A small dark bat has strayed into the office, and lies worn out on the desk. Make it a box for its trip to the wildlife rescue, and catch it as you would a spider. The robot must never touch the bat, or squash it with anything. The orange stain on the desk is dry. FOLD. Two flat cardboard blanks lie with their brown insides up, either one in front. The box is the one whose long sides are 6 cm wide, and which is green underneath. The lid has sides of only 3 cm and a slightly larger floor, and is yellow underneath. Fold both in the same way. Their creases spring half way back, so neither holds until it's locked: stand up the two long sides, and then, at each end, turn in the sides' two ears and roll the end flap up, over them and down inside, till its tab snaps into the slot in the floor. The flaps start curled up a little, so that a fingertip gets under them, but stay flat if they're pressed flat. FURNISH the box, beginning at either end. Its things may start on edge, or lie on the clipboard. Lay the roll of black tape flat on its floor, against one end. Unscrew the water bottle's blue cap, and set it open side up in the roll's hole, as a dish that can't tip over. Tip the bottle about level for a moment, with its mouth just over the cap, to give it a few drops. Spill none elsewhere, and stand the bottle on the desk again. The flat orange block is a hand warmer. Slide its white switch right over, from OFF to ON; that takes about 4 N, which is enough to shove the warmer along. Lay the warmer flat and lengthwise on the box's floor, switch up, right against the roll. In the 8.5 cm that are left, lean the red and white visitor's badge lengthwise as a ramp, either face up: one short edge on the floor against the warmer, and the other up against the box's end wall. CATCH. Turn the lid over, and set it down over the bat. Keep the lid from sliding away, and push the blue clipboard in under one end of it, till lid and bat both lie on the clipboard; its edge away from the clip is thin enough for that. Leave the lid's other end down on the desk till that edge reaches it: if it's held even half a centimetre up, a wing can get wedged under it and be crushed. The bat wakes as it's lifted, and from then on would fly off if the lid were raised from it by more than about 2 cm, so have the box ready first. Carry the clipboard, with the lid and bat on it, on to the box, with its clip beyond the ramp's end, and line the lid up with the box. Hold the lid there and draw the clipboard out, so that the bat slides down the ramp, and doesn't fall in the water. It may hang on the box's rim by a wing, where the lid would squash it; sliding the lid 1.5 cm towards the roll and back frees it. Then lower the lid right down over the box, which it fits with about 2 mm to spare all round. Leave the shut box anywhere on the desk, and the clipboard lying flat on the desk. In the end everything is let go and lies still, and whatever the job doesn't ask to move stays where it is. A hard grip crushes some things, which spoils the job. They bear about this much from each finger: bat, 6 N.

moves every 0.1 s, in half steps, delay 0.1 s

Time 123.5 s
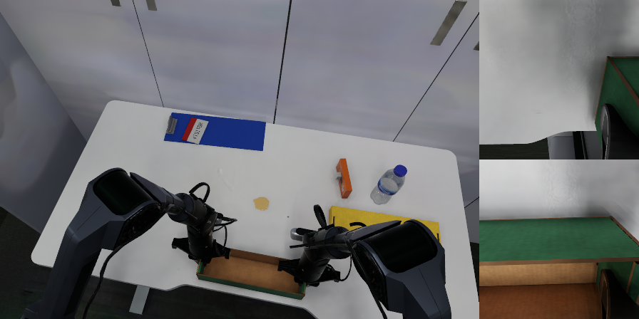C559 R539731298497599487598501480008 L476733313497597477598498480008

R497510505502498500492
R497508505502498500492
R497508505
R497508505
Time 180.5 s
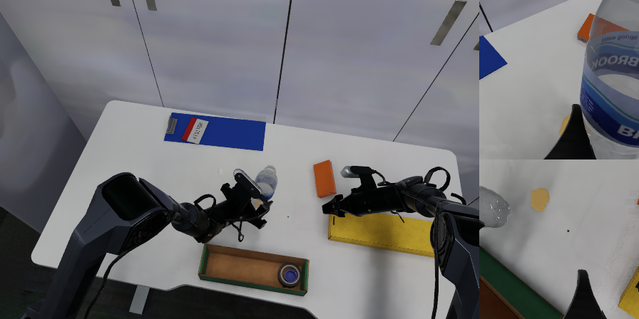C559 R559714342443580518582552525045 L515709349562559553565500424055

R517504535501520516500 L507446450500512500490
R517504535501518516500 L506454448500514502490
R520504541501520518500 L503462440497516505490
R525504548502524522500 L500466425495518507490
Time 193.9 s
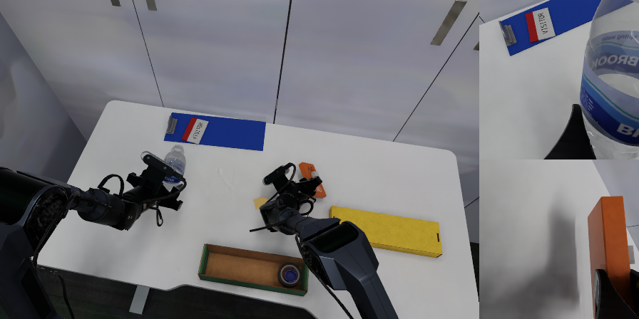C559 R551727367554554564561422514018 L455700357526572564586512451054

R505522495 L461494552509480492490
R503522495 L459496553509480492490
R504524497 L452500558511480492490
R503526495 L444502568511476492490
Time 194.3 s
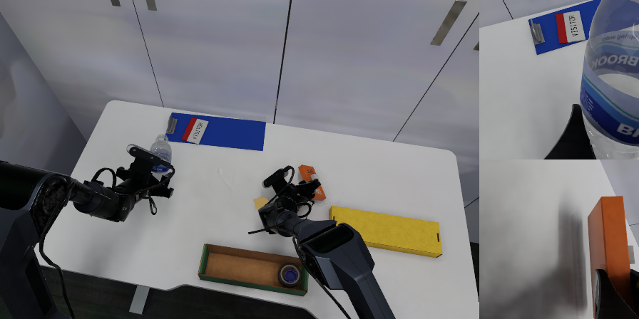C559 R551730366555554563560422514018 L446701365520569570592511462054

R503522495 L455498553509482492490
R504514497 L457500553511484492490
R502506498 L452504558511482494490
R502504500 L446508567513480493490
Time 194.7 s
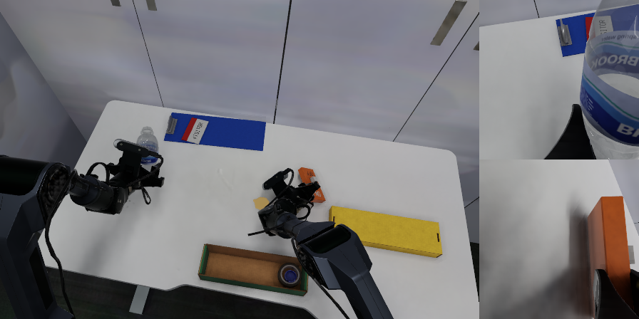C559 R551733366555554563561422514018 L437704373514566574596509474054

R504504497 L459500553511484494490
R504504497498500500508 L457502553511484494490
R504504497 L450506558513482493490
R504504497 L442510568515480493490
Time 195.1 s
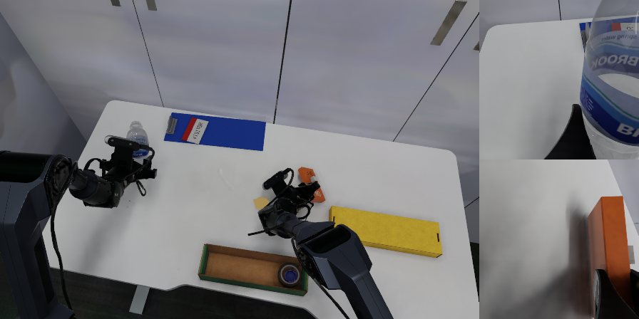C559 R551732366555554563561422514018 L430707380508563577598508482054

R502504498 L455502551513484493490
R502504498498500500514 L453500552513486493490
R502504498498500500513 L448502559515484495490
R502504498498500500506 L442506568517484495490
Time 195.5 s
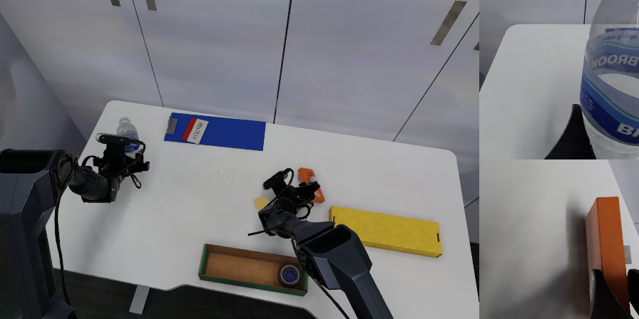C559 R551732366555554563561422514027 L421711387503560580599507492054

L457498553515488495490
R500504498498498500516 L453498554517486495490
R500504498498498500516 L450500560519486494490
R500502498500500500507 L442502568522484496490
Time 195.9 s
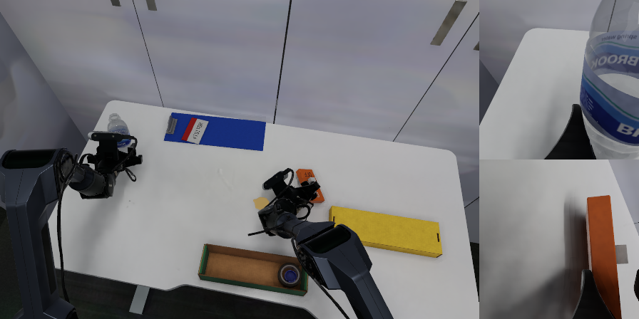C559 R551733366556554563560422514042 L413715395498555583600505499054

L453496552518488497490
L449494552520488496490
L446496559524488496490
L438498569528486495490
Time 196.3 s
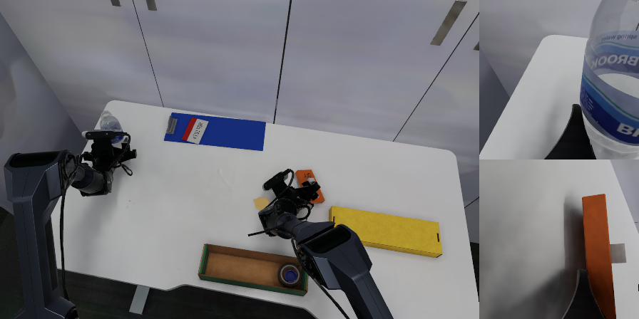C559 R551733365556554563560422515046 L406719402492549587600503507054

L453490554522490498490
R492492491 L476506533516494499490
R483484483 L492522522510498500490
R477478474 L497518519508500499490
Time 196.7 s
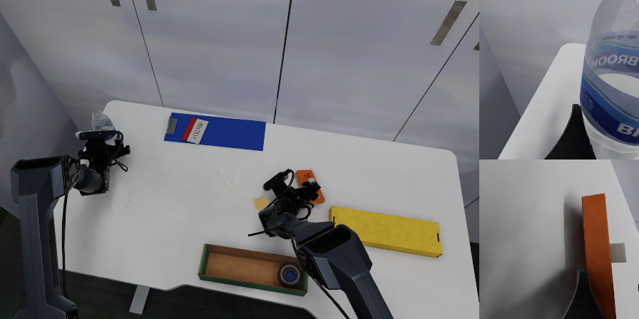C559 R551733365556555563560422515046 L398724408488543590599502512054

R470472471 L499504516508500499490
R482446479 L500500510
R493426487 L501502508
R500432492 L503504506
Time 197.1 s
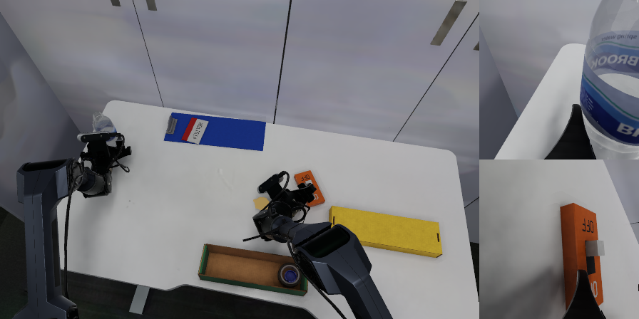C559 R547727362554555564561422515046 L398726409488539591599501513054

R503458495492488501500 L503502506
R505484495484472503500 L503502506
R502500498479460506500 L503502504498500498540
R503504504480456510500 L503502504498500498540
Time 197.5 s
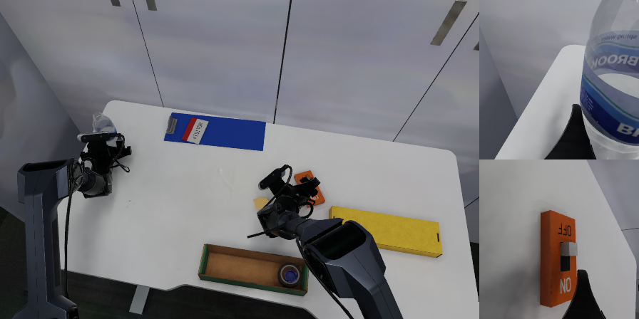C559 R547719361548558566560424523046 L398726409488538592599501513060

R501502504480454514500 L502506502498500498533
R498500502479456516500 L502508498496500499513
R498500502479456516500 L502510498
R498500500479456516500 L501510496
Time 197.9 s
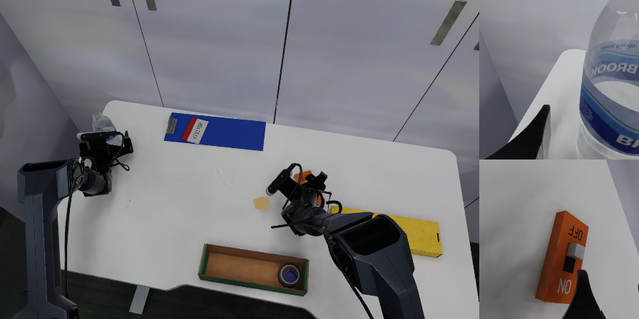C559 R549719362527568568557432546046 L398725410488537592599501513099

R498502498478458514500 L505492471
R498502498478460512500 L508474446
R495502497483470507500 L509472449
R497500496483470505540 L508460448
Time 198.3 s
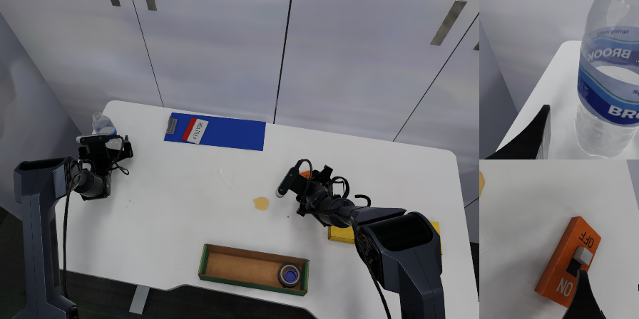C559 R550719362506577563549443566046 L399725405488541590599501513099

R498494502483468505540 L511454441
R496492503487472505533 L509460449
R499492504488472502514 L511444473502502500500
R498494502487472498505 L515426493498504500500
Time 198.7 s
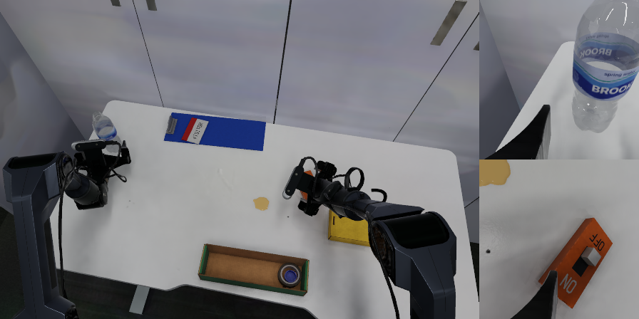C559 R550719362495583556540450577091 L400719397488541591599501513099

R498494502485470499500 L516414501
R500496502485470495500 L521414502494506501500
R502498500484470493500 L524420497492506501500
R502504498484472493500 L524424496492506501500
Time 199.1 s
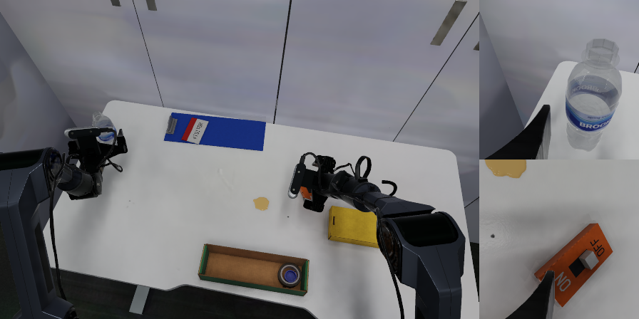C559 R550717363487586549524455586094 L401704398489540591599501512099

R503508495482474491500 L524422496494506501500
R503508493482474489500 L524422496494506503500
R505508493483472487500 L524424497494506503500
R505508495483474485500 L535428500494508503500
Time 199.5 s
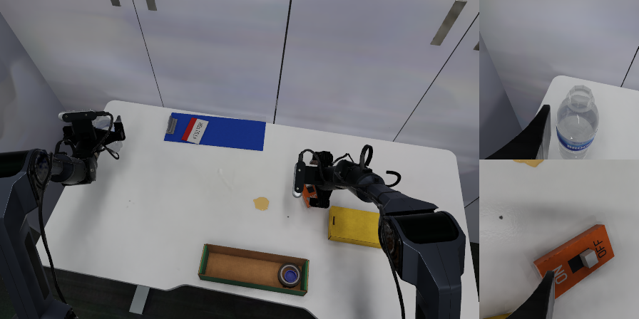C559 R551717363485591540508461592094 L404690399491542590600500510099

R505508495483474483500 L541430502494510503500
R505508493484476481500 L544432506494510503500
R505506493484478481500 L558444514492514501500
R505506493484478479500 L571454519490516502500
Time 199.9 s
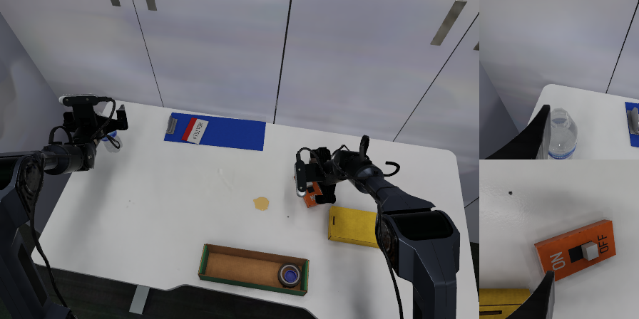C559 R553716364490594532491467594094 L411679400495545589600501504099

R499506492484478479500 L577466520490518502500
R494508491487486486500 L583478519490518502492
R492508491491494494500 L585486520488518502492
R493508493 L586492522488518502490
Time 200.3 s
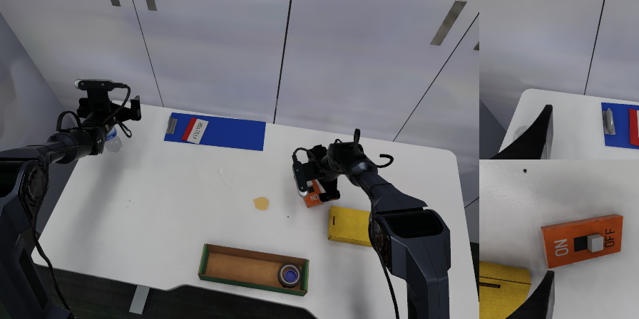C559 R555716364497597525478475594094 L423674404504549587600501495093

R493508493 L588506522486518503493
R493508495 L585522520482518503500
R493508493 L583530517480518504500
R493506495 L576546514478516504500
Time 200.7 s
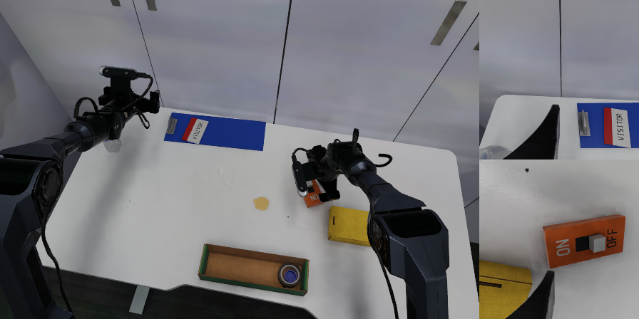C559 R555716364497597524478476595094 L437673408512555583599501485085

R495502497 L568560514475516507500
L561570511473514507500
L548582505471512508500
L537590501471510508500
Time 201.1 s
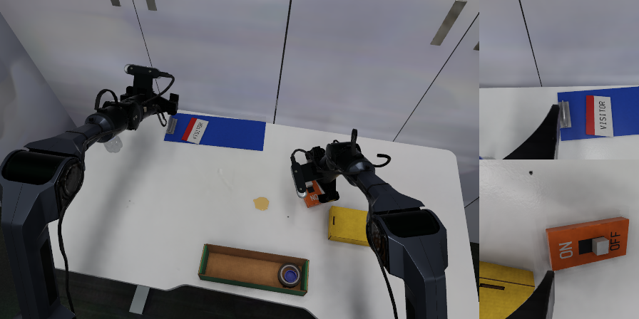C559 R554717363497597523478477595094 L448681411516565574598500478085

L529592501471508510500
L524594499471508508500
L524592497473508507500
L520586496475508507500
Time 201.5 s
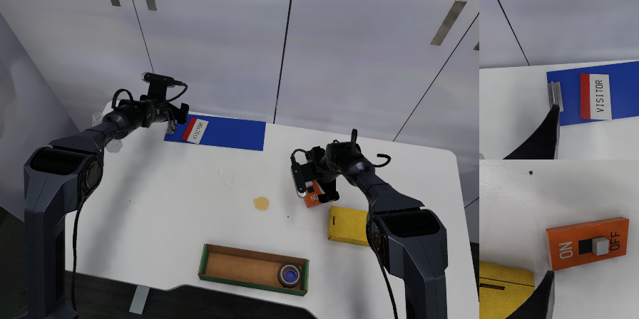C559 R554717363497597523478477595094 L452696412516577562597500474085

L515564495483506505500
L515552495487506505500
L516546497489504504500
L516542499489504504500
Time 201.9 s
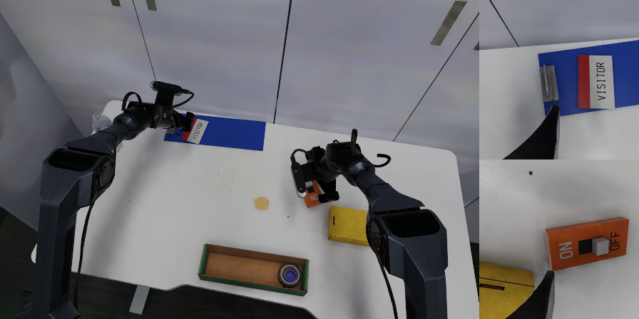C559 R554717363497597523478477595094 L454706412516583554596500473085

L514540497489504504500
L509534496491504504500
L507530495492504501500
L507526497494504501500
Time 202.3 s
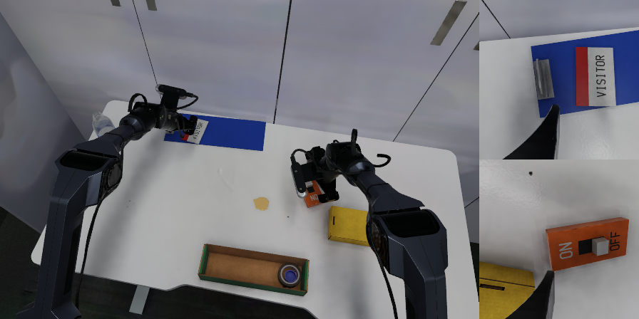C559 R554717363497597523478477595094 L456711412515585550596499472085

L507524497494504503500
L507524497494504503500
L509524494494504503500
L507518495494504503500
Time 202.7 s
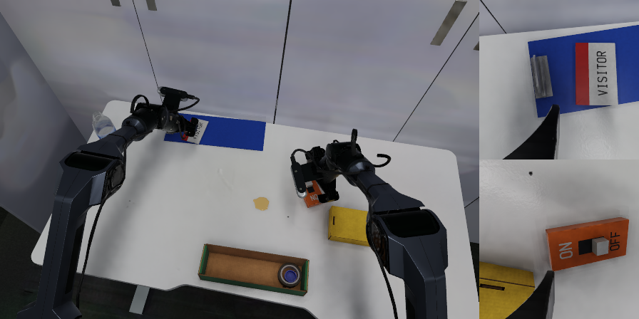C559 R554717363497597523478477595094 L456714413515587548596499471085

L507512495
L505508495
L505506495
L505508495
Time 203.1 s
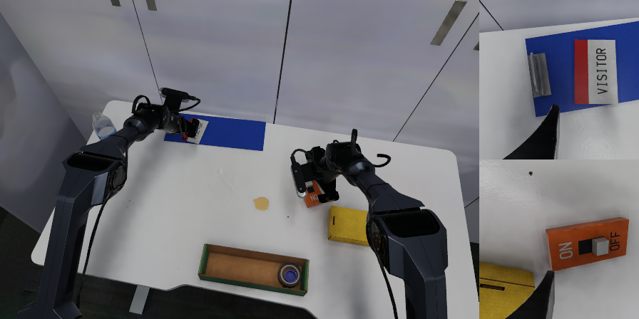C559 R554717363497597523478477595094 L456716412515587546596499471085

L503508495
L504506497
L502504498
hold
hold
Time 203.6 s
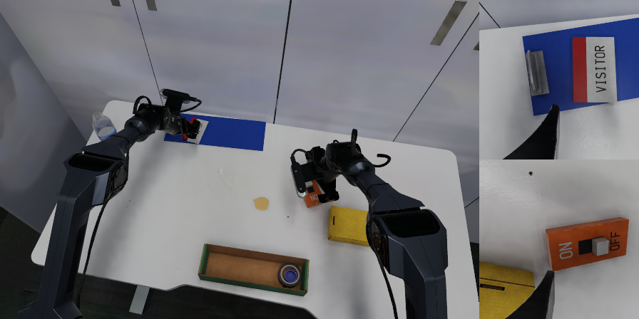C559 R554717363497597523478477595094 L457716412515588546595499470085

hold
R504530499500494500500
R507560497502488500500
R506554497500488500500
R508564499502492500500
R508572500502494500500
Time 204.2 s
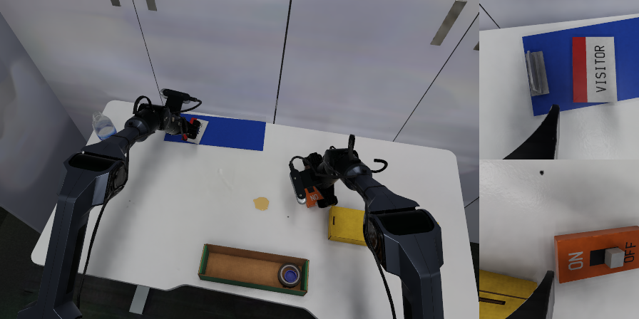C559 R554724362495598521473478594094 L457716412515588546595499470085

R507556505
R507538505
R506522509
R505518513
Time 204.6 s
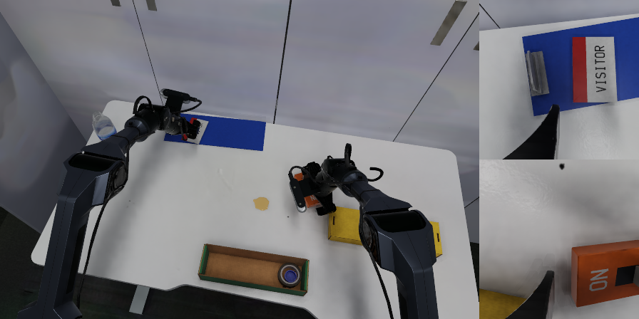C559 R554733361495598520471479593094 L457716412515588546595499470085

R504520511
R503516507504500499495
R503508507504500499495
R503502507504500499490
